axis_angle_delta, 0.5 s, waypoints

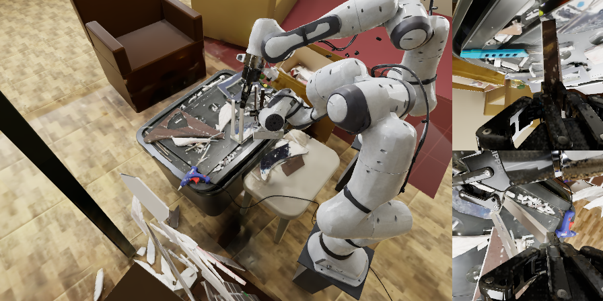R 563 45 260, -4 47 -88, -30 84 46, 0. L 529 -87 132, 44 -64 -62, 81 59 -3, 16. Camera 175 768 1065, 32 -49 -81, -84 -55 0

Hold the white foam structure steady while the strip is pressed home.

right position: 0.0 0.1 0.0; rotation: -0.97 0.23 0.01 0.1
left position: -2.0 2.5 2.5; rotation: 0.69 0.68 0.25 0.3; gripper: 3.6
